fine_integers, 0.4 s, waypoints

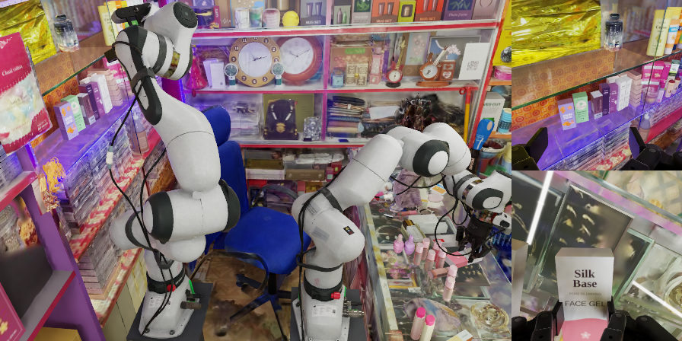R 295 -797 22, -9 19 -98, -90 -43 0, 47. L 270 367 802, 51 76 -40, 83 -56 0, 89. Camera -889 -178 1111, 85 11 -52, 10 -99 -5
29547,-79669,2199,-25559,16108,2706,4682,27029,36693,80196,-20019,-10663,-13065,8939

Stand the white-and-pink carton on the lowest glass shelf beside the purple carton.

31531,-77447,17830,-26027,15630,2513,621,27036,36709,80203,-20042,-10653,-13052,8944
